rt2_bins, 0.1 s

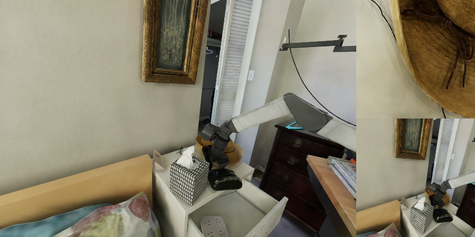R 526 -77 14, 23 -26 -94, -77 -64 -1, 56. Camera 441 535 482, 42 -85 -33, -89 -46 5

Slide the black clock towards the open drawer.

0 128 128 128 128 127 128 61
